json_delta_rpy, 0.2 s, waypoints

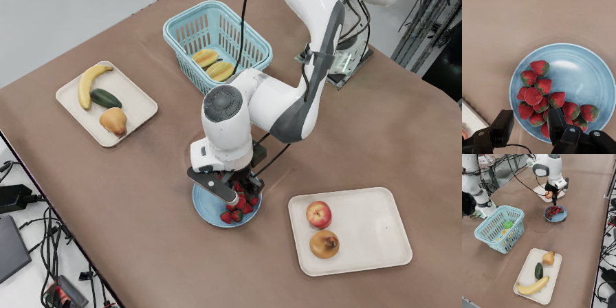R 601 183 117, -3 11 -99, 21 -97 -12, 41. Camera 839 410 966, -31 -34 -89, -74 67 0

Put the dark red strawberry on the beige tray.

{"arm": {"position": {"x": 3.8, "y": 3.4, "z": -8.1}, "rotation": {"roll": 0.0, "pitch": -0.3, "yaw": -0.7}, "grip": 0.64}}
